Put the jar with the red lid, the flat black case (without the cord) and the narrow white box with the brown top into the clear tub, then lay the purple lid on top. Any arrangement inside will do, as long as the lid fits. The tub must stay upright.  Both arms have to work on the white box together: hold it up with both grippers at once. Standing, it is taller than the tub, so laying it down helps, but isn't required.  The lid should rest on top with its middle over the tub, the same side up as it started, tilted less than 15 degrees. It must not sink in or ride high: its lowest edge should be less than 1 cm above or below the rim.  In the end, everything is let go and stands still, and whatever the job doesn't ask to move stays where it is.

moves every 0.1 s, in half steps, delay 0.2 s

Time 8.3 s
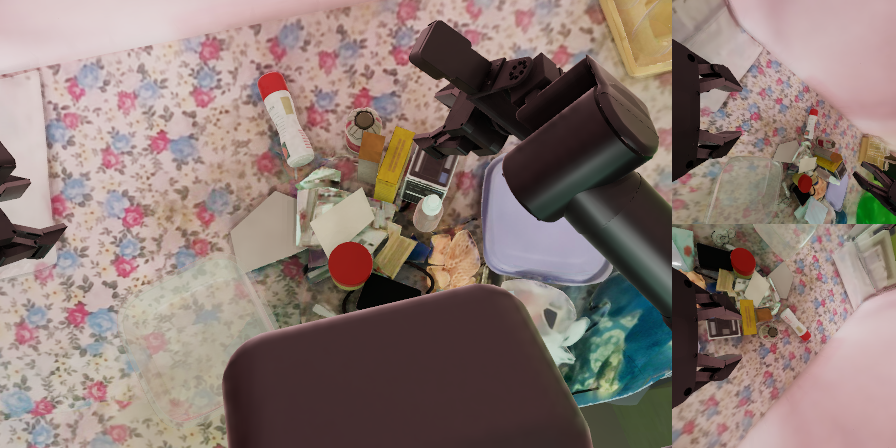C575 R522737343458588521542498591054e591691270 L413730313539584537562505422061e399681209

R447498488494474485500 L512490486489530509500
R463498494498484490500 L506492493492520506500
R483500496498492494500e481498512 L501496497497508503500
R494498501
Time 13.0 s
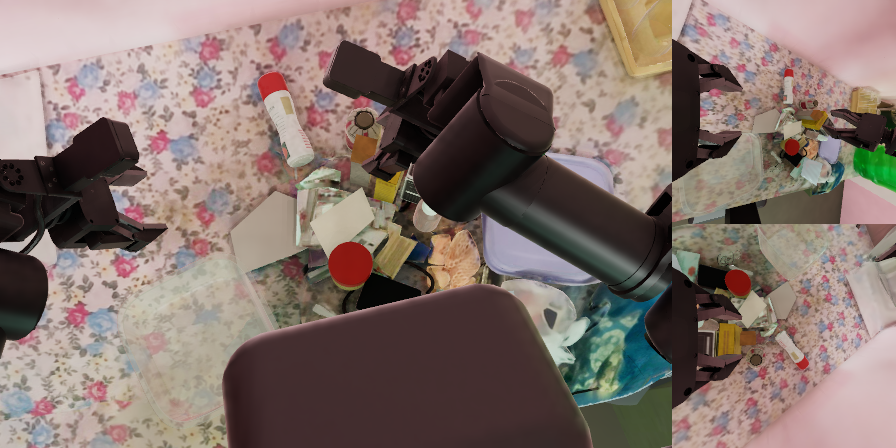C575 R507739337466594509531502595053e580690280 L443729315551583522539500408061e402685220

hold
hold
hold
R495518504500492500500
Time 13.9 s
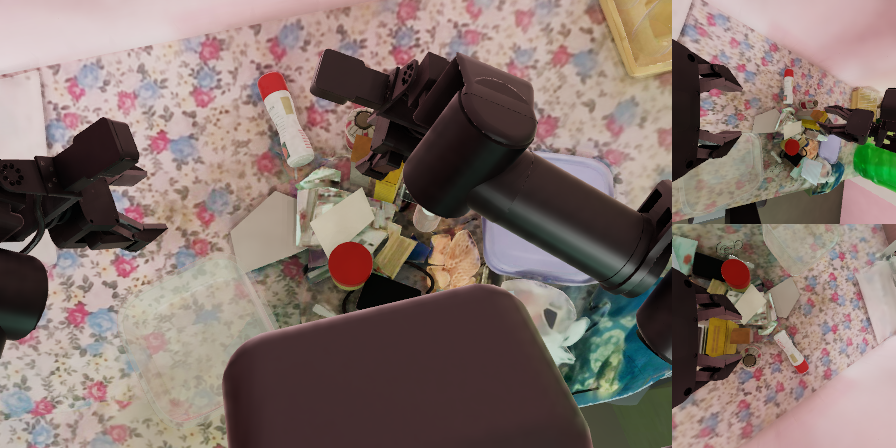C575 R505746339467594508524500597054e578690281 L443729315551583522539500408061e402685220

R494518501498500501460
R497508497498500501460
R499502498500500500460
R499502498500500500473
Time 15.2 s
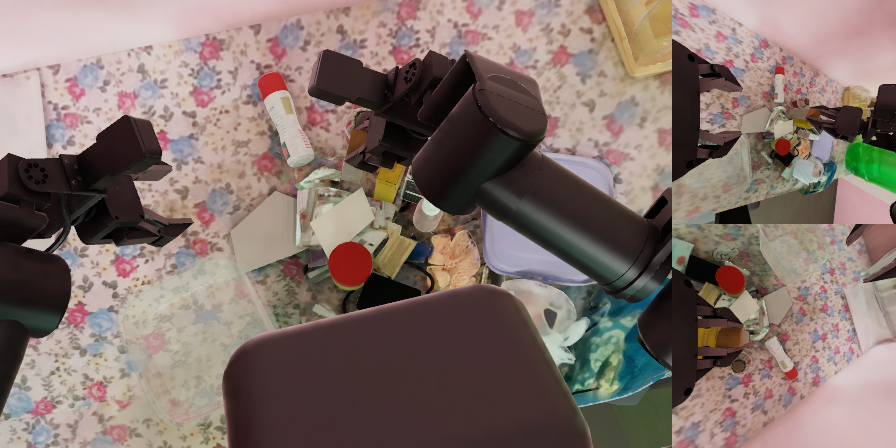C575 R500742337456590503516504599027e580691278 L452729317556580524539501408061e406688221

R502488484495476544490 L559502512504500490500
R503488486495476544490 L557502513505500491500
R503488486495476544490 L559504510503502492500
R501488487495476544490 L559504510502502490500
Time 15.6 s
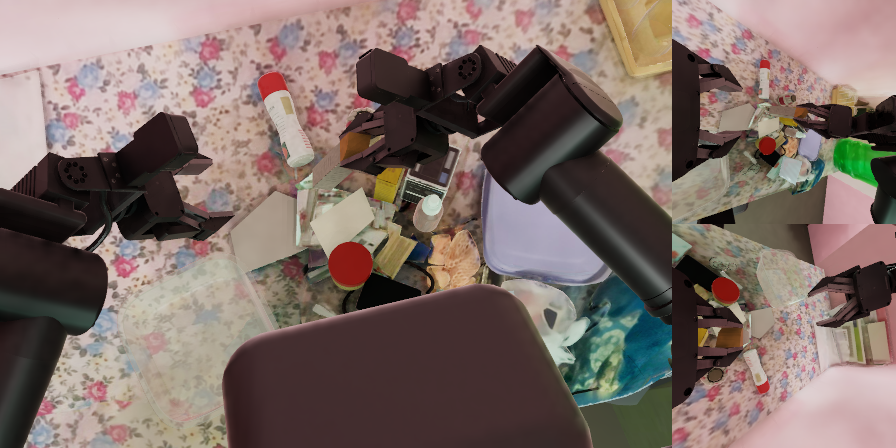C575 R498737334430570490494508599027e587692272 L464729319561575526539500408061e412692223

R499488487495476545490 L557502513504500490500
R497488488496476543490 L555502511505500491500
R496486491496478541490 L554504510503500492500
R494488496497484529490 L540506507501500493500
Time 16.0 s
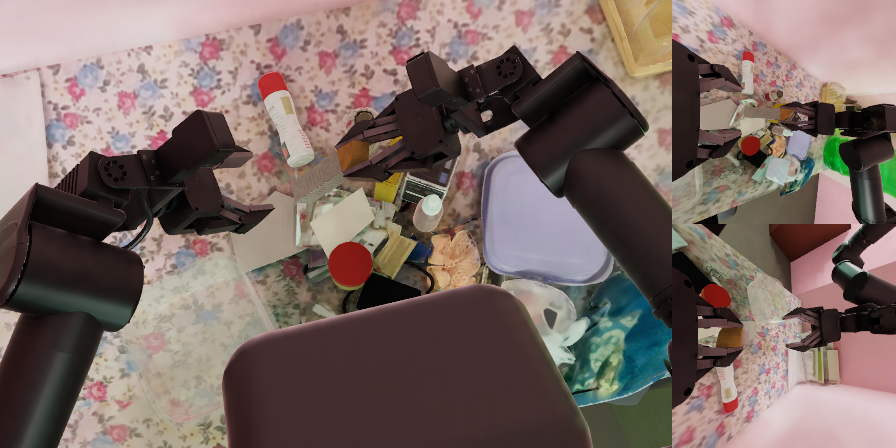C575 R497734330415544473472506596027e586693271 L475730321566570528538500408061e418695225

R496492502497490519490 L526504504
R497492503500496511490 L510502502
R500496504
R502498504
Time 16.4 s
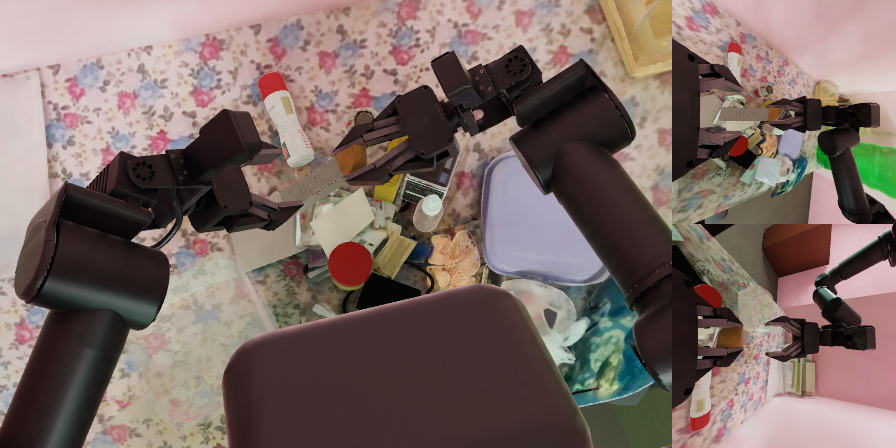C575 R497732328412527462461502592027e579693275 L482730322569567528538500407061e422697226

hold
hold
R499496503
R499496503
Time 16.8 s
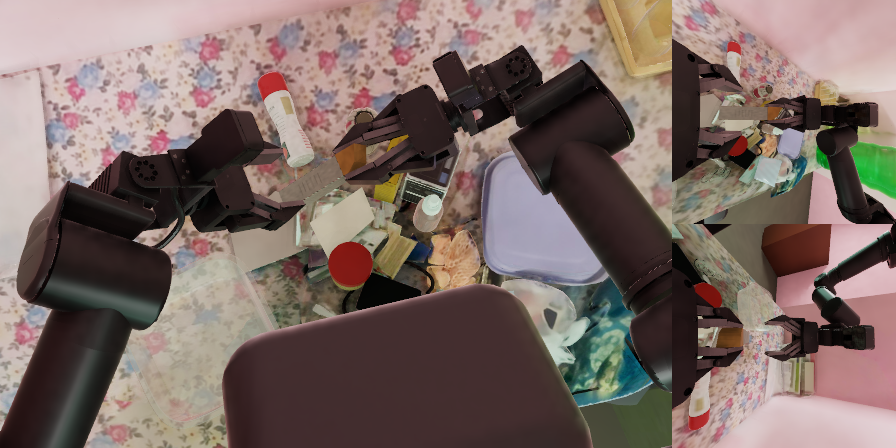C575 R497732328411526462461501592027e578693275 L483730323569567528538500408061e423697226

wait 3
L513516505
L527532508
L540540511
L542540512
L535532511
L527524508
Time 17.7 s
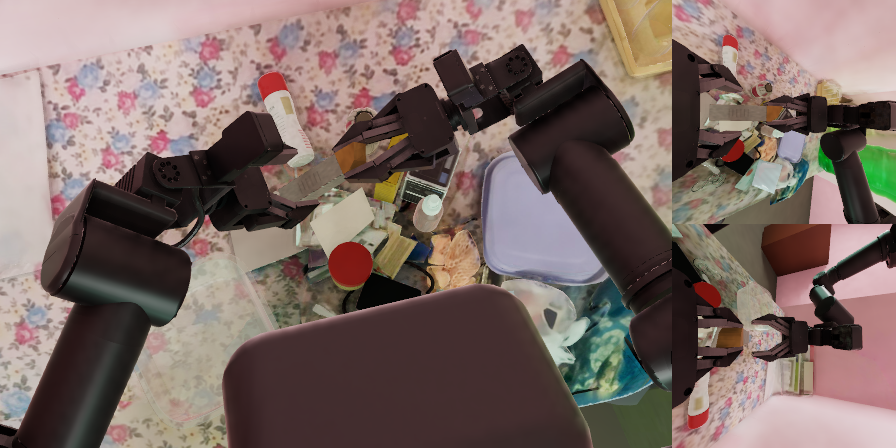C575 R497732329411526463461501592027e578693276 L488737325568567529539500408061e426698228

L514512507502500499460
L508504503502500499460
L502500499500500500460e489496505
L501500497500500500469e489496505
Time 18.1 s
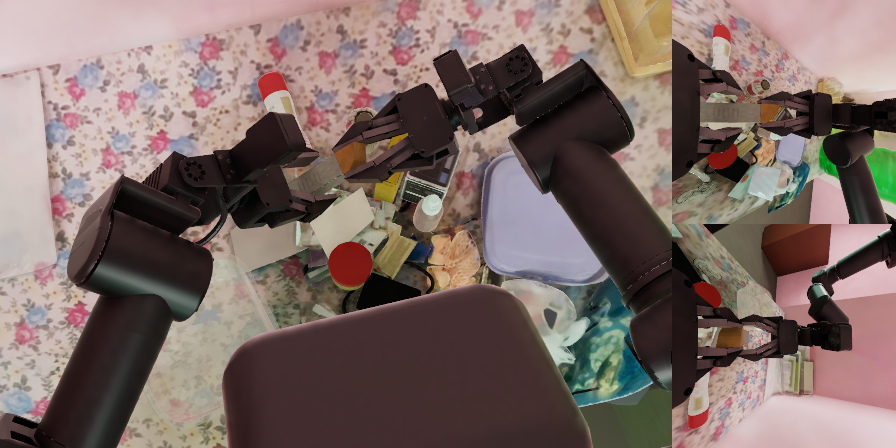C575 R497732329411526463461501592027e578693276 L492741326568567529539500408041e429699230

L498500501500500500474
L498500501500500500474
R494500496 L493500499500500500474
R488500492 L488500497
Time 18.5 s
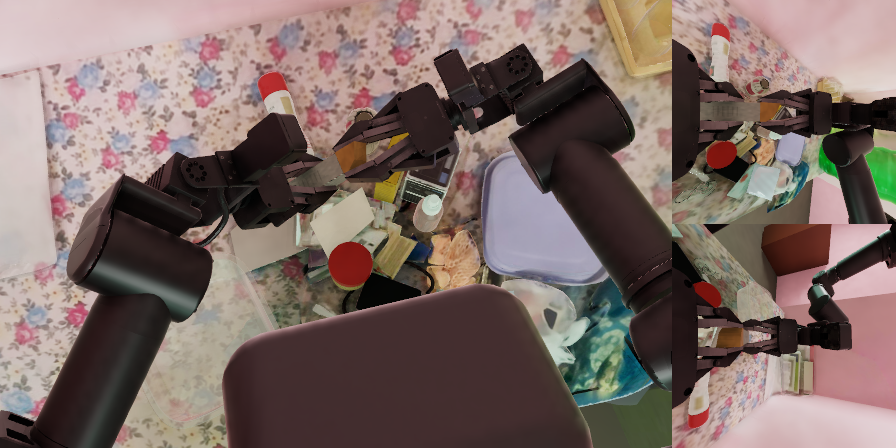C575 R497732329411526463462501592027e578693276 L492741326569567529538500408027e428698230

R477500488 L476500490
R470502485 L469502487
R464502481 L461502484
R461502480 L458502483
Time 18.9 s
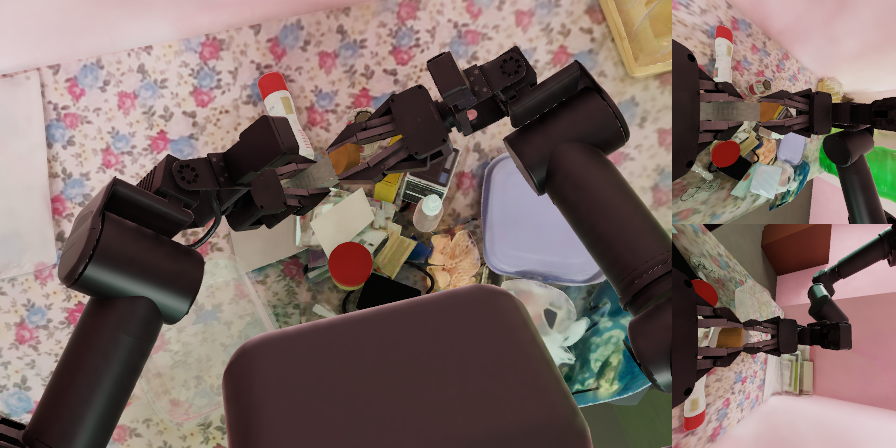C575 R494732328411526463462501592027e577693275 L490740325569567529538500408027e426698229

R458502479e494500501 L455502482
R458502479e494500502 L455502482
R458500479 L458500483
R458500479 L455500482
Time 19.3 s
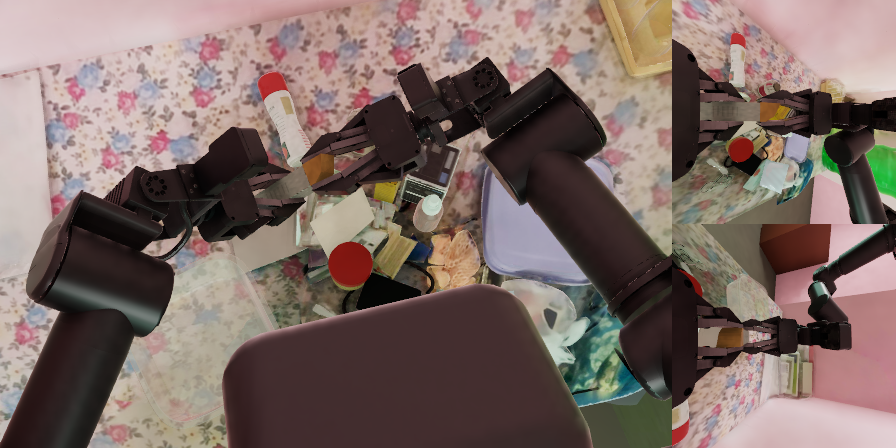C575 R486732324411526463462501593027e575694274 L482741322569567528538500408027e422697225

R458500479 L455500482
R458502479 L457502481
R458502479499498498529 L457502481
R458502479499498498529e490498507 L455502482
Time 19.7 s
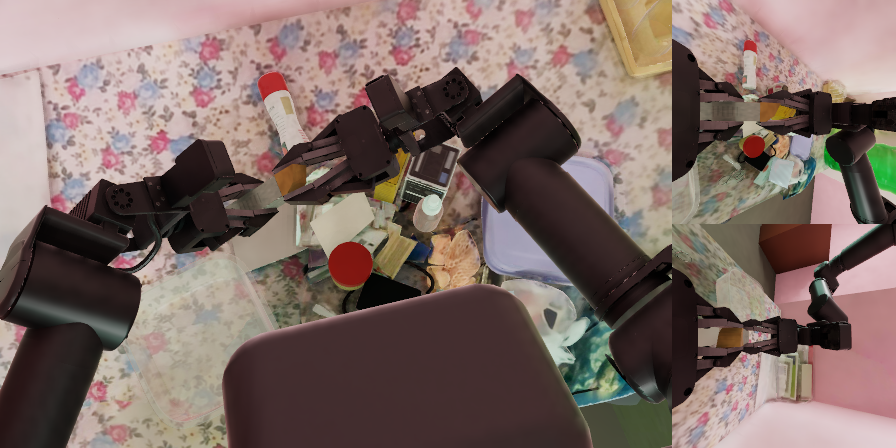C575 R478732321411526463462500592027e573695274 L474740319569567529538500408027e417695220

R456502479500498500525e491498508 L455500480
R459504480500498500508 L452500479
R483502492502500499500 L436502466
R512502503505502496500 L421504457
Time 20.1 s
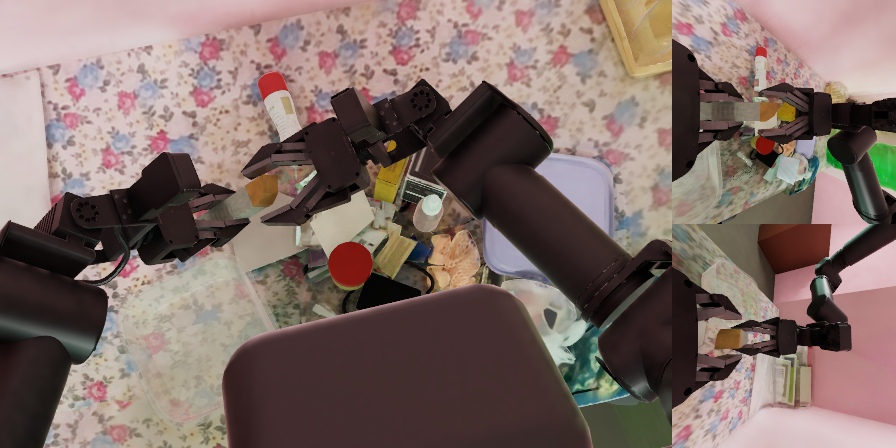C575 R470732317411526462461501592054e571695274 L465740315569567529538500408027e413693216

R550500520514504492500 L433516444489498520490
R572498530520506491500e570488501 L456524436482494538490
R593496541527508491500e582482498 L488518431479496544490
R602496541528508490500 L497520425478498546490
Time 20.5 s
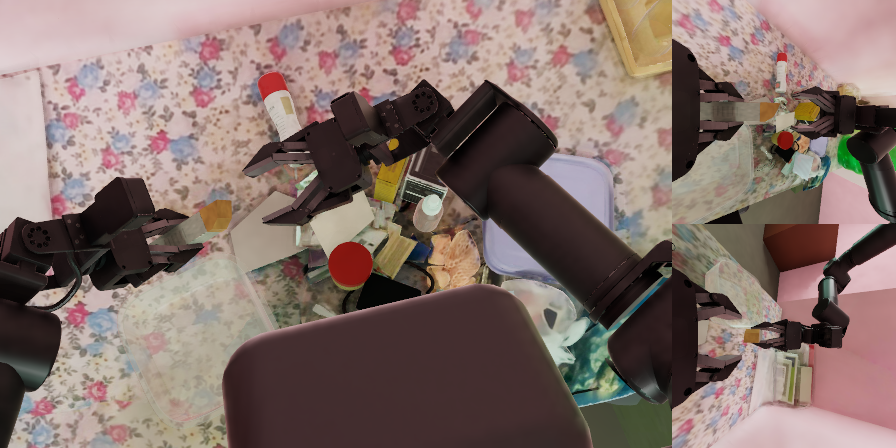C575 R473731319411530465462496593055e575694274 L452743307561574527541500409027e407688209

R608496543530510489500 L502520428478498544490
R608496545529510487500 L502518434480498541490
R605494542528508488500 L506512454487500530490
R600494542528508488500 L509506470491502519490
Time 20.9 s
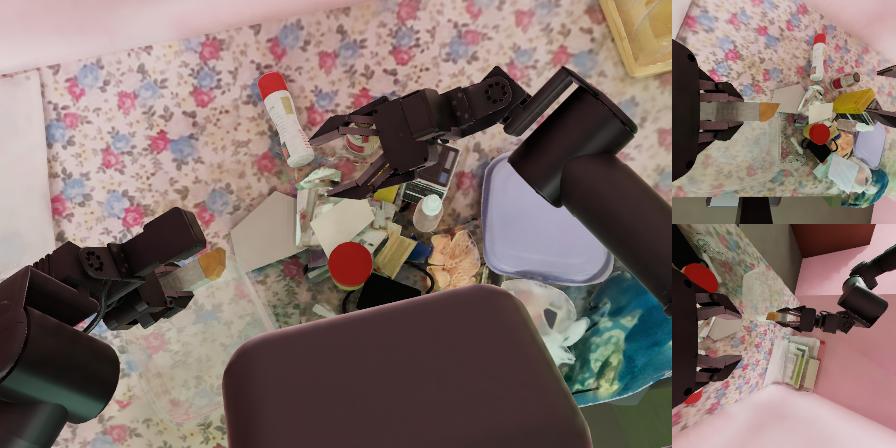C575 R493729327412542478467479592055e590690272 L448748293531594516545500411027e403685210

R576498531520506491500 L503500488495502509490
R552500519513504495500 L503498497
R524502510506502498500
R510502504
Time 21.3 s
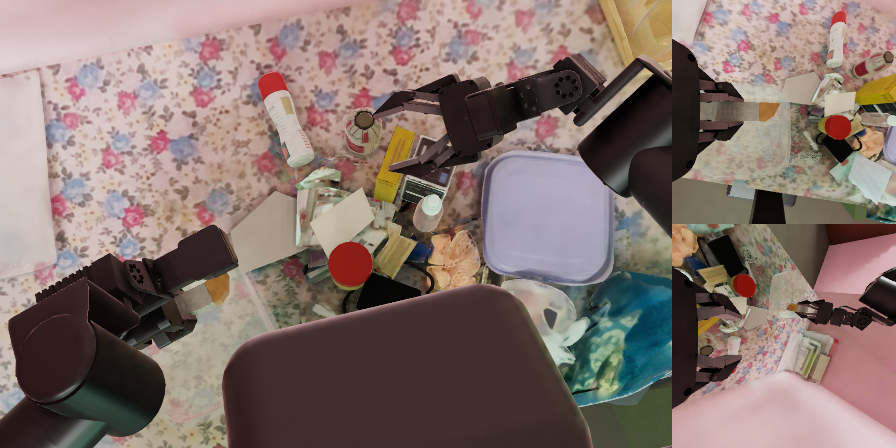C575 R509727334414550489469466589055e601685271 L449749288520597510545500411027e402685215

R504502500
R504502500
R503502501
R503502503
R503502503
R503502503
R503502503
R503502503
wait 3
L500520500500498500490
L500540500
L500566496
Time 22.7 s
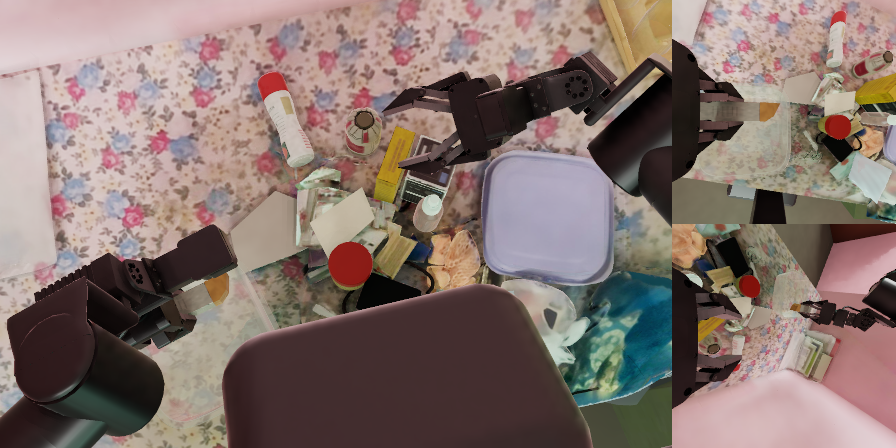C575 R511727335414550491470465588055e603685270 L449749288520597510545500411027e402685214

L499578494
L501582491
L501578493
L502556495
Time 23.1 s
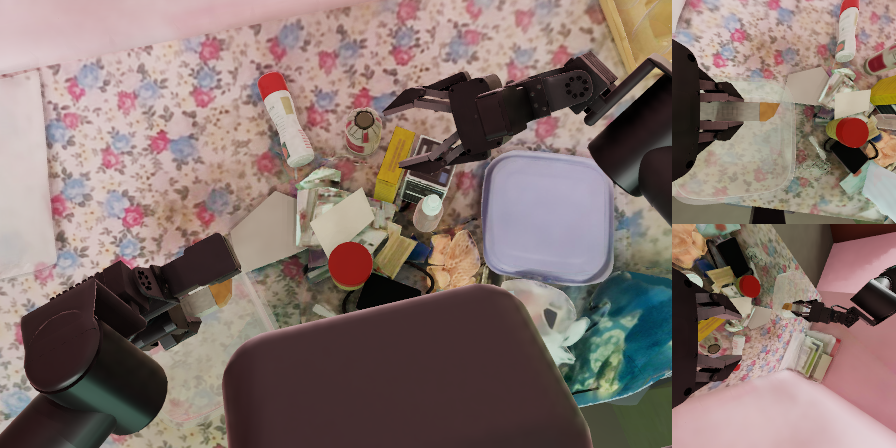C575 R511727335414550491470465588055e603685270 L449762288520597511545500411027e406688212

L500534496
L501516497500498500514
L501508497500498500513
L501504497500500500511
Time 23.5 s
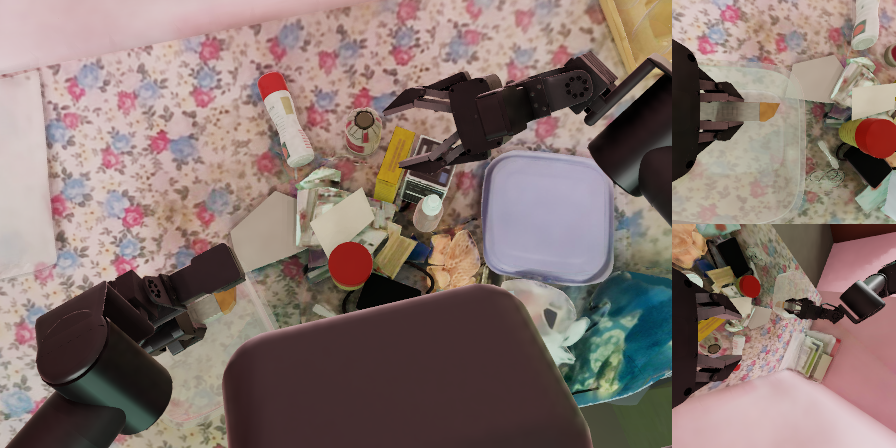C575 R511727335414550491470465588055e603685270 L449771288520597510545500411027e409690212

L501504497
L499504498
L498504496
L501502497
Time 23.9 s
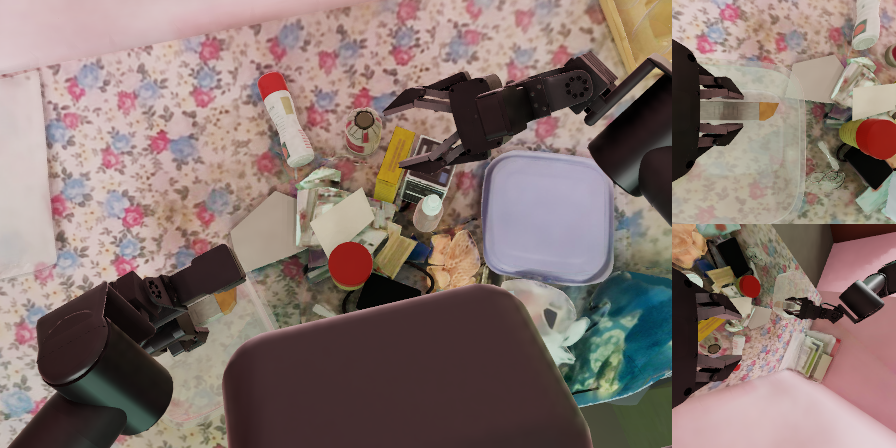C575 R511727335414550491470465588055e603685270 L449771288520597510546500411038e409690211

L501502497
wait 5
R525504492509502496484 L499478498
R549508483519504494484 L499454498
R588516467532506489489 L499416503
R612520457539508485500 L500392504
R626524449542506482500 L532402519503508501500
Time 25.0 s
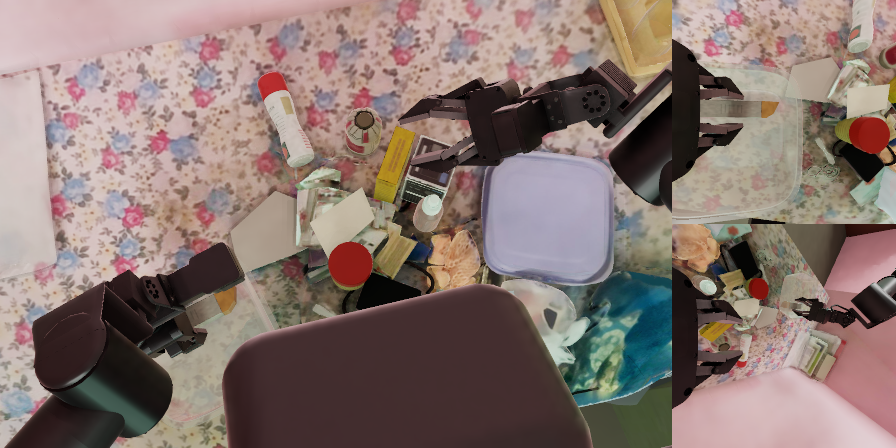C575 R518728334416554499471456585041e609681266 L449765287520598509546499411038e408689212

R624526445540506483500 L565424529503518501500
R624526443540506483500 L603458543504528498500
R624526443540508481500 L619482554504534498500
R623530441540508481500e535438409 L627498553502534499540
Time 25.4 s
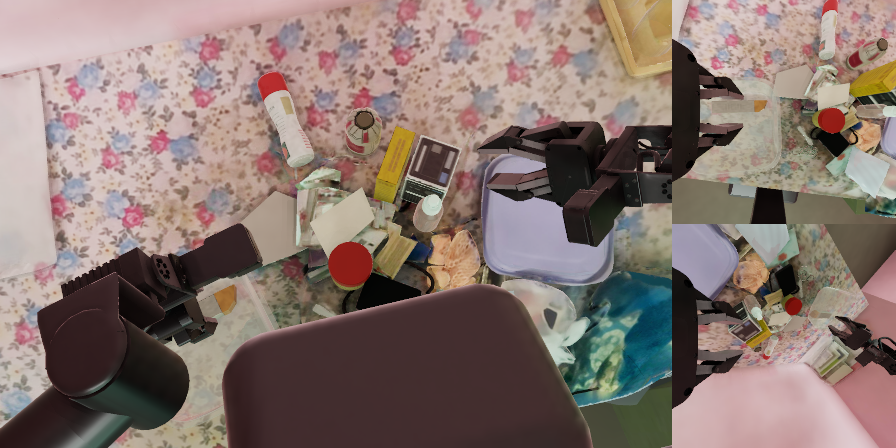C575 R542731328422559523470433568040e626667252 L458749289520598508539499408038e406687221

R622536439539508484500e511472393 L626500555503532501540e580522590
R614550445534506488500 L624502552503530501535e586518581
R604562454529502487500 L622506546500528500516
R585574464523496488500 L587502535500520500506
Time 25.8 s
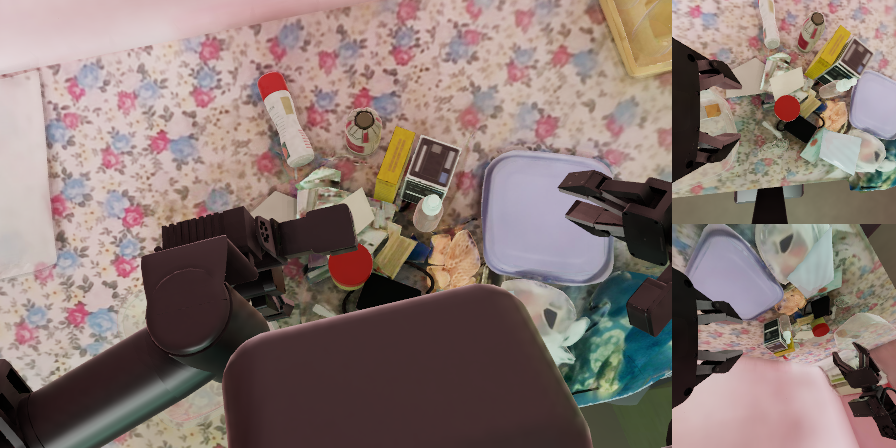C575 R566736319431556546464418545040e633656236 L482749299522598504518500402073e418691239

R570580470518492490500 L557500526502514499500
R555582477514490492500 L523500514500506500500
R550584481512490493500 L509500505
R534562488508492494500
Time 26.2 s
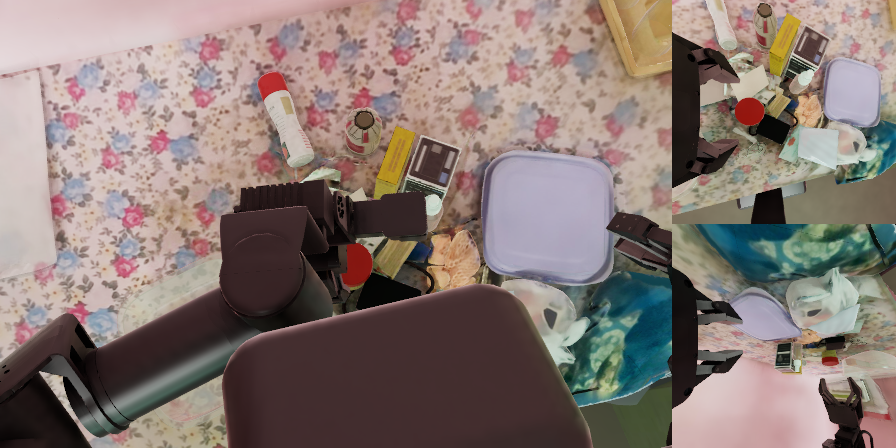C575 R583751313433553552455415529040e631658231 L498750304522597501505500400083e429692249

R519542494506496498500
R506518499
R501508497
hold
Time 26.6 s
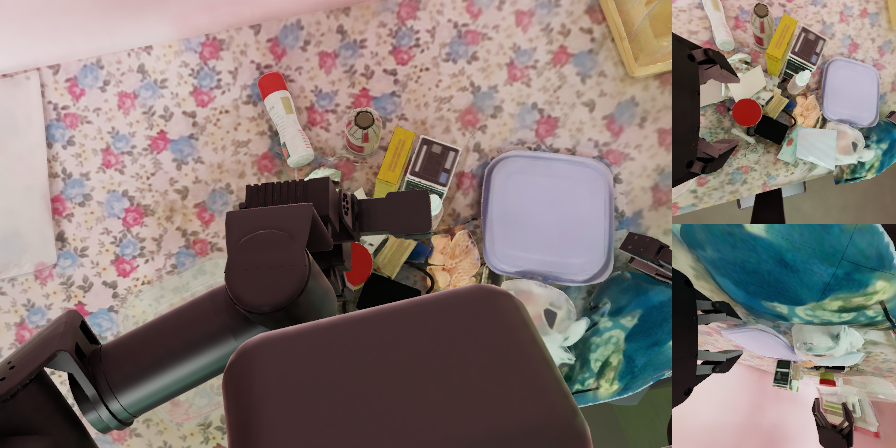C575 R590761310433552552451415521040e629664235 L498750305522597501505500400083e430692249

R497500497
R497500497
R497500497
R497500497
R497500497
R498502496
R498502496
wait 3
L504522500
L511544500
L514558496
L516562496
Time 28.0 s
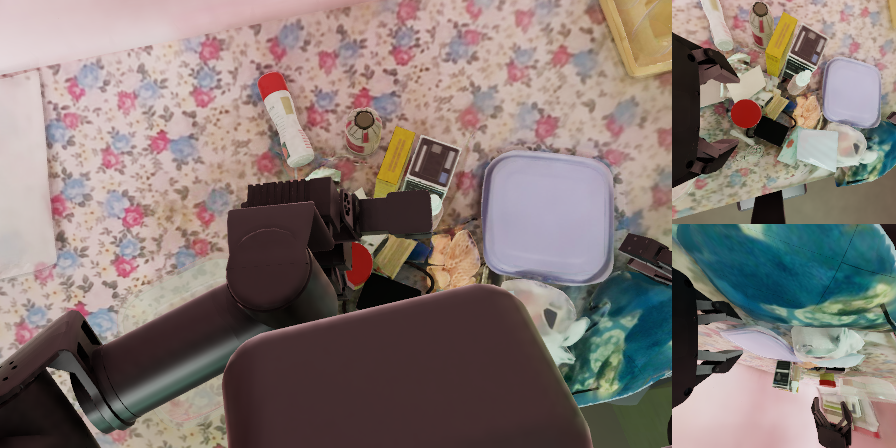C575 R589762310432552552451415521040e629665235 L499753305522598501504500400083e431692249

L511548495
L507534495
L504516500500500500460
L502508499500500500460
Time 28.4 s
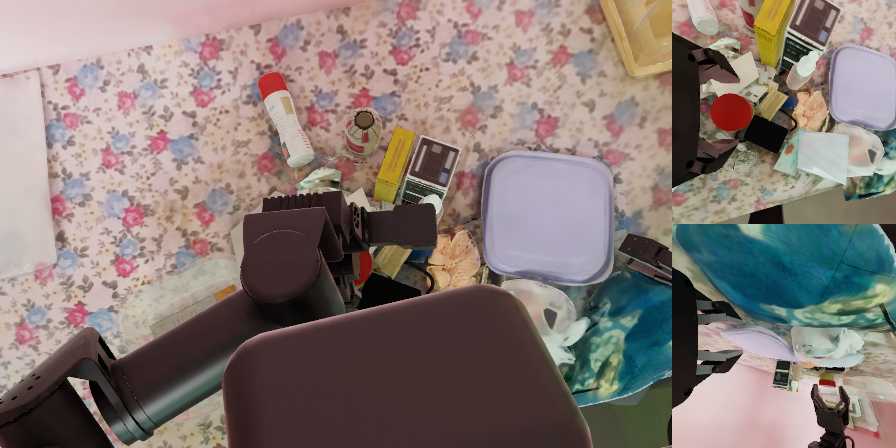C575 R589762310432552552451415521040e629665235 L501763305522598501504500400083e435695247

L503502501502500499460
L500502500502500499460
L500502500500500500460
L499502498500500500460
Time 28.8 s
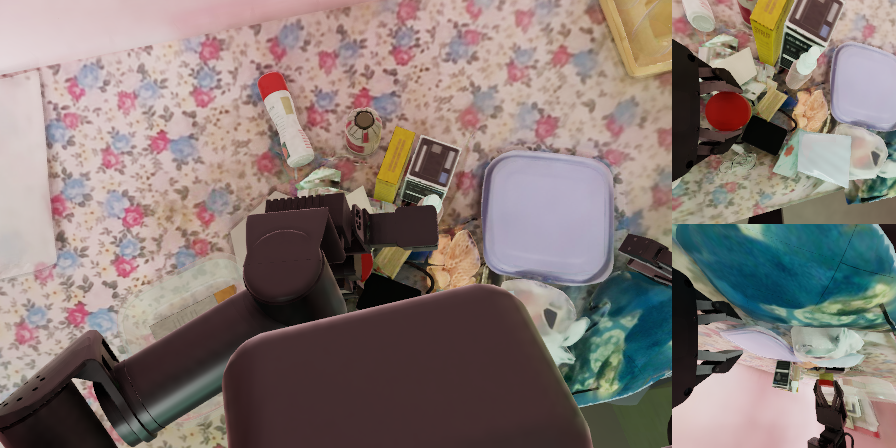C575 R589762310432552552451415521040e629665235 L502764305522598501504500400055e436695246

L499484498
L499466498
L487434495
L474412489
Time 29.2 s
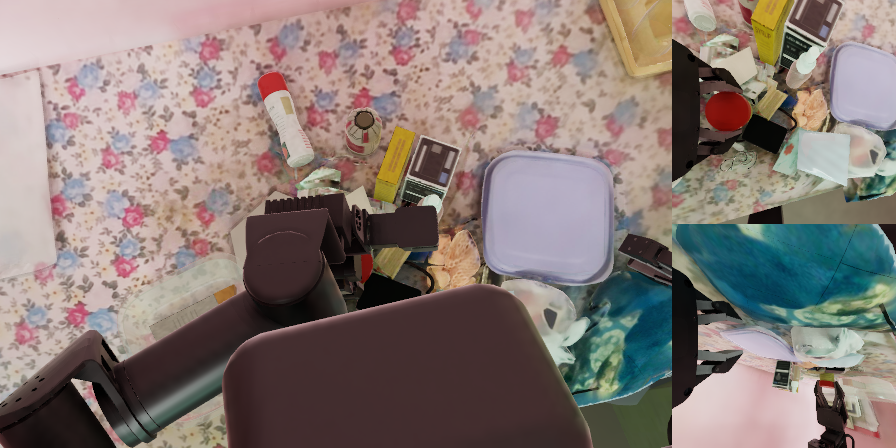C575 R589762310432552552451415521040e629665235 L502762304522598500505499400055e435695247

L451408477
L435412469
L412444457502484499490
L403468450502466499490
